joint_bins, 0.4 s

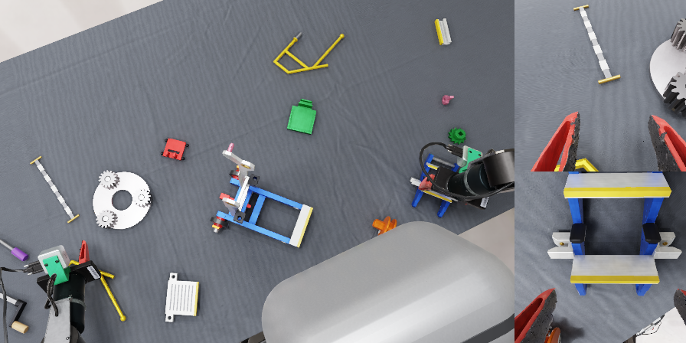R joints 4 94 -27 -38 -77 121, 171 -369 72, 2 -2 -100, -75 -66 -1, 85. L joints 3 103 -57 107 44 -94, 420 418 64, 82 -6 -57, -13 -99 -7, 46. Camera 217 68 923, 21 -10 -97, -44 -90 0

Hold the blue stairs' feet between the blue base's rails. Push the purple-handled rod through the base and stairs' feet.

128 128 128 128 128 128 245 130 130 128 127 154 110 130
